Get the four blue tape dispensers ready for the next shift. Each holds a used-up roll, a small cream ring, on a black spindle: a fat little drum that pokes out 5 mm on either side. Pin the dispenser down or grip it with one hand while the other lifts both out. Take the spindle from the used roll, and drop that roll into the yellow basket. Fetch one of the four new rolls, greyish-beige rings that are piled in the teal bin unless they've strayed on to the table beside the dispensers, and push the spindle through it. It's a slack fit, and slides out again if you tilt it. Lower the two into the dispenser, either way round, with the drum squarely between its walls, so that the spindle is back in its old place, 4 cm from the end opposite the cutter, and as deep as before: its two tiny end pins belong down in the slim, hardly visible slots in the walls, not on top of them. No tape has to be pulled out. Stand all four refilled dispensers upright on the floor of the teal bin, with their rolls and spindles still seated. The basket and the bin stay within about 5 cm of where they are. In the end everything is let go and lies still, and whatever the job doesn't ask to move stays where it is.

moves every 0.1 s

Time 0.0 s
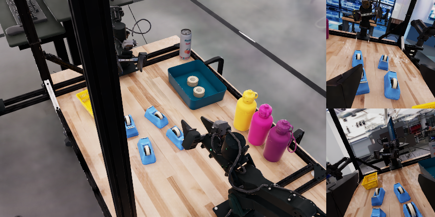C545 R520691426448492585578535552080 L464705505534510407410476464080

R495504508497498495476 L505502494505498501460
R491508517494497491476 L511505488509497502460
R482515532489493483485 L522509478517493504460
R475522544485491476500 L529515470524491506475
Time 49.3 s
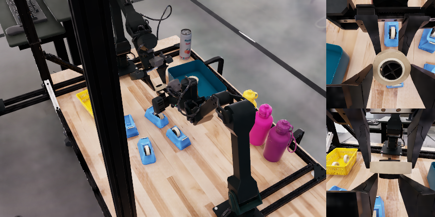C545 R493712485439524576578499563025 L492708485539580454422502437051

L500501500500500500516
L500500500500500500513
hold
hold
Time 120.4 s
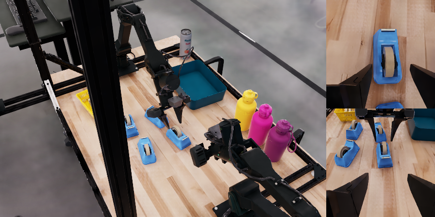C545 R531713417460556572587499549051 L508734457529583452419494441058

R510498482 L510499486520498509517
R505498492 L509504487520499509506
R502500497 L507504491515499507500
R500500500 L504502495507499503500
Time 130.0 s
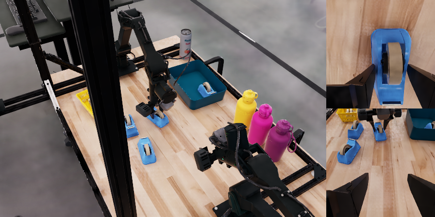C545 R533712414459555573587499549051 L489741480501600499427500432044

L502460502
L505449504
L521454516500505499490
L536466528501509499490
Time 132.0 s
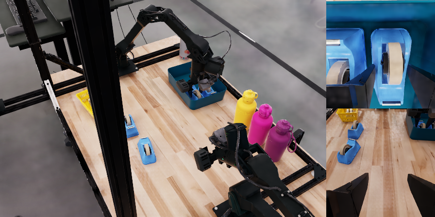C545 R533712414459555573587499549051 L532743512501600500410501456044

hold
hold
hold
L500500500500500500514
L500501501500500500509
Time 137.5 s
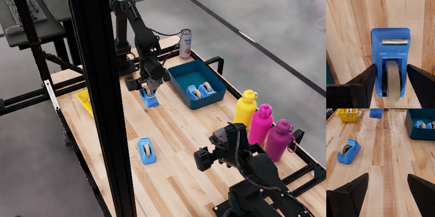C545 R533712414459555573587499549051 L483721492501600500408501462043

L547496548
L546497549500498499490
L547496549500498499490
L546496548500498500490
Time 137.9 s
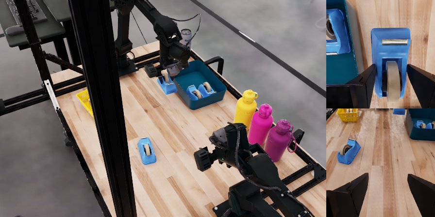C545 R533712414459555573587499549051 L499720509501600500409501459043

L547495548500498499490
L546496549
L545496548501498499490
L544496546
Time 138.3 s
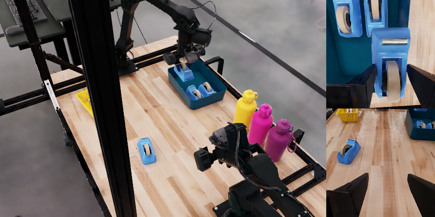C545 R533712414459555573587499549051 L520719530501600500410501457043

L539500540
L534504535500499500490
L525515526
L519523519
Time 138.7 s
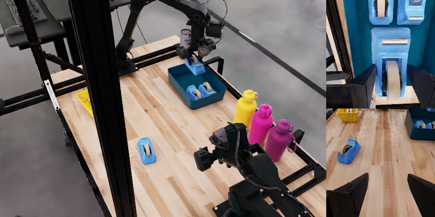C545 R533712414459555573587499549051 L533723543501600500411501455043

L510535509
L505539502
L501539499
L501534499
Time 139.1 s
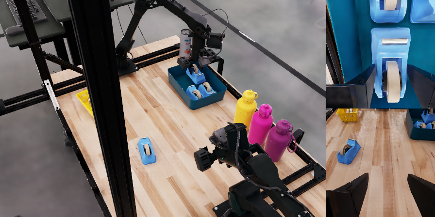C545 R533712414459555573587499549051 L534738544501600500410501456043

L501524500
L501515500
L501505500
hold
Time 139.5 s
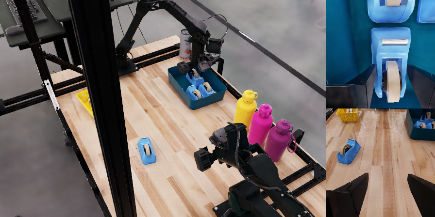C545 R533712414459555573587499549051 L534743544501600500410501456043

hold
hold
hold
L500501500500500500514
L500501500500500500509
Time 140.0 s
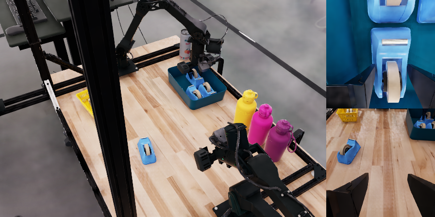C545 R533712414459555573587499549051 L534743544501600500410501456045

L500501500500500500506
hold
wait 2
L500487500
L500475500
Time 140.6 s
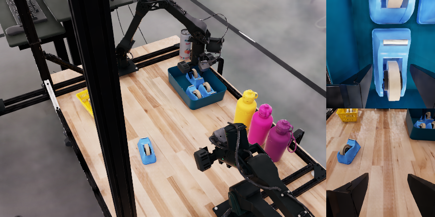C545 R533712414459555573587499549051 L534740544501600500410501456052

L499455499
L498442499
L487454475498502498517
L476474452495503498517
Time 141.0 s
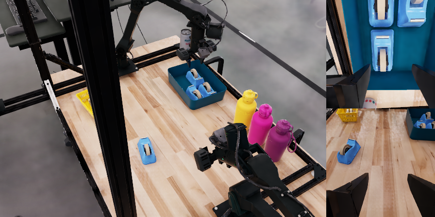C545 R533712414459555573587499549051 L531722538502600499410501457062

L470492438494504498512
L469499437494504498500
L469502436494504498500
L469502436493504498500
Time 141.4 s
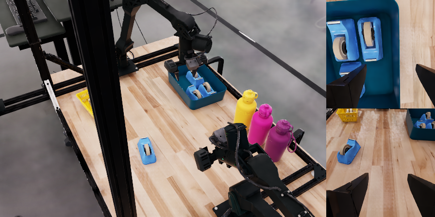C545 R533712414459555573587499549051 L519721513505599490407501462069

L469501436494504498500
L469502436494504499500
L469501436494503498500
L469501436495503498500
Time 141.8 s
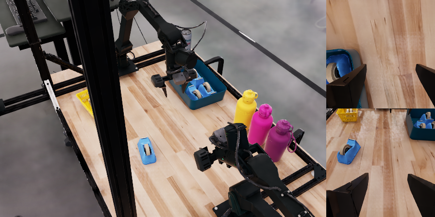C545 R533712414459555573587499549051 L506722487507598481406500467069

L469501436495503499500
L469501437496503499500
L470501437496503499500
L469500436496503498500
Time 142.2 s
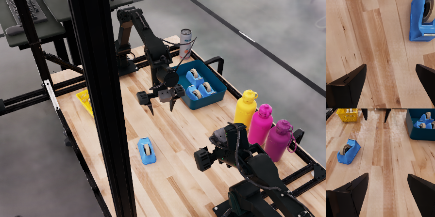C545 R533712414459555573587499549051 L493723461508597475404500471069

L469500436495502498500
L470500437495502499500
L475513448497502499500
L481525459498502499500
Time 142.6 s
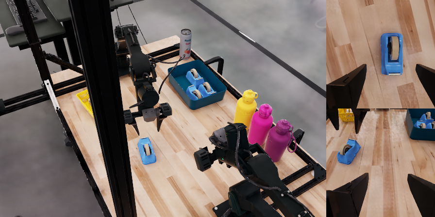C545 R533712414459555573587499549051 L481726439509595470403501474069

L490532479
L498529493
L501517500
L500506500
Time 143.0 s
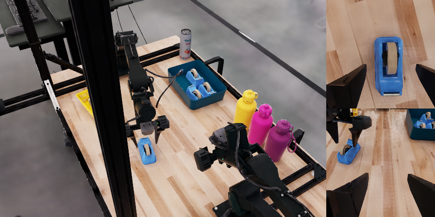C545 R533712414459555573587499549051 L480736435509595469403501474069

hold
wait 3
L500507501500499500500
L499517502500498500500
L499521501
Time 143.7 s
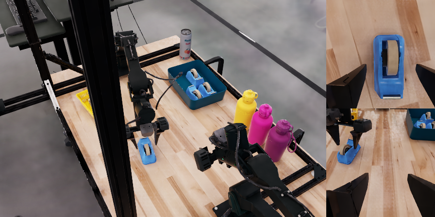C545 R533712414459555573587499549051 L480740436509595469404501473069

L500519500
L500511500500499500464
L499505500500500500465
L500501500500500500476
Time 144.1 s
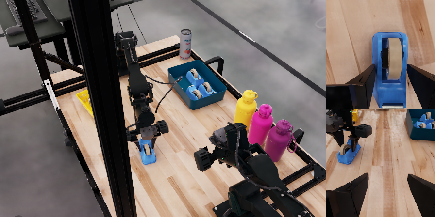C545 R533712414459555573587499549051 L480743436510595469404501472044

L500501500500500500491
L500501500500500500490
L500501501500500500490
L500489501
L500477501
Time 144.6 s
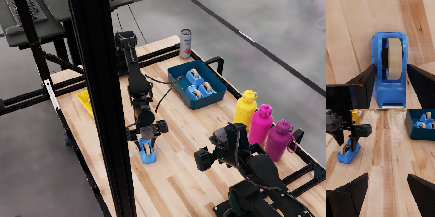C545 R533712414459555573587499549051 L480742436510595470404501472044

L499461502
L499450505
L503457527500499500490
L508468546
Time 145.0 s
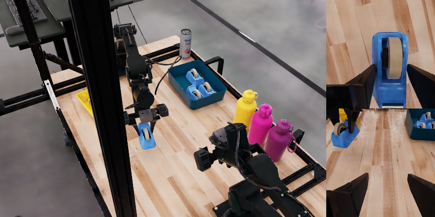C545 R533712414459555573587499549051 L480725443510595470404501472044

L518484558500497500490
L523493561500496500490
L526498563500496500490
L526498563500497499490
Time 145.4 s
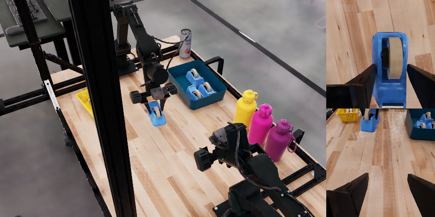C545 R533712414459555573587499549051 L490722468511595471406501467044

L526496562500497499490
L526497562500496500490
L526497562500496500490
L526497563500497499490
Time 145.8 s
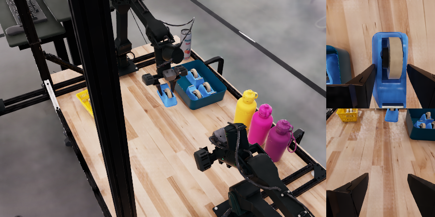C545 R533712414459555573587499549051 L499720490513595472407501462044

L526496563500497499490
L525496563500497499490
L525498562500497500490
L525498560500497500490
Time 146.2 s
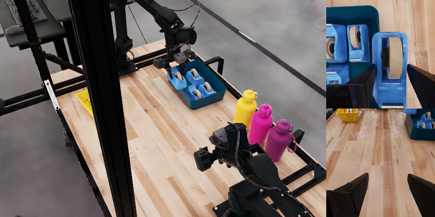C545 R533712414459555573587499549051 L510719515514595472409501458044

L522500553500497500490
L519503547
L514513536
L510522527501500499490
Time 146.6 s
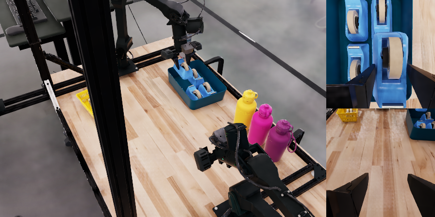C545 R533712414459555573587499549051 L519722535515595473410501456044

L505533513
L502540504
L501541500
L501537500
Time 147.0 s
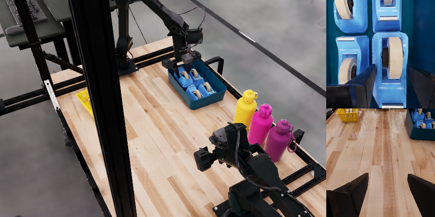C545 R533712414459555573587499549051 L519737537515595473410502456044

L501525500
L500516499
L501507499
L500502500
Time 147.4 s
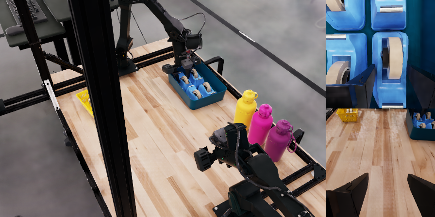C545 R533712414459555573587499549051 L520743537516595473410502456044

hold
hold
L500501500500500501514
L500501500500500501509
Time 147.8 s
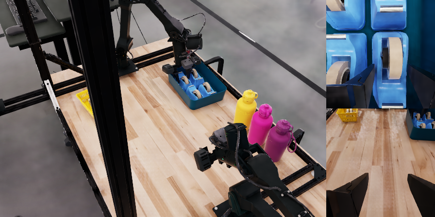C545 R533712414459555573587499549051 L520743537515595473410502456049

L499501500500500500506
L500500500
hold
hold
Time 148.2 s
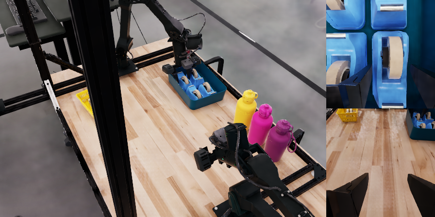C545 R533712414459555573587499549051 L520743537515595473410502455053

L499491499
L500481500
L500465500
L498455501
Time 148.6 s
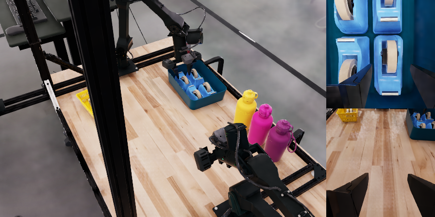C545 R533712414459555573587499549051 L520733537515595473410502456053

L502446502501500501500
L505443502502500502500
L514446504504499502500
L519452506507500503500
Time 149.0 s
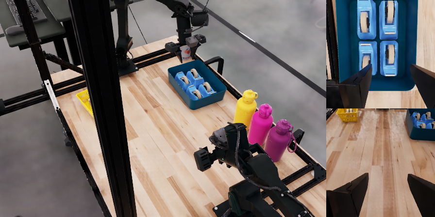C545 R533712414459555573587499549051 L524712538513596476411501455053

L516466505506500503500
L511477504504500502500
L505490502
L502497501
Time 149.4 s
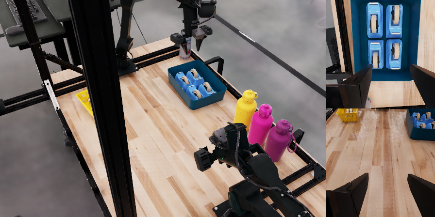C545 R533712414459555573587499549051 L528704539511598481410501456053

hold
hold
hold
hold
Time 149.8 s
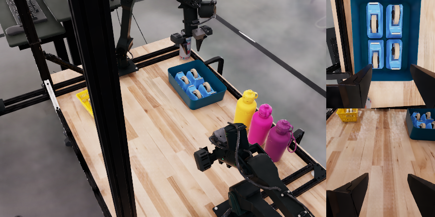C545 R533712414459555573587499549051 L528704539511598481410501456053

hold
hold
hold
hold
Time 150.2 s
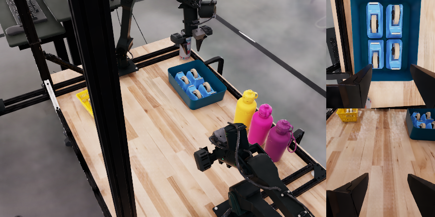C545 R533712414459555573587499549051 L528704539511598481410501456053

hold
hold
hold
hold
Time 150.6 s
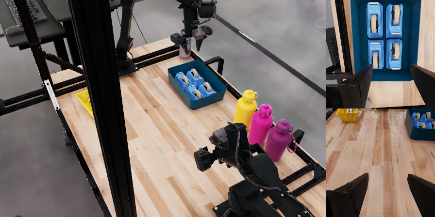C545 R533712414459555573587499549051 L528704539510598481410501456053

done
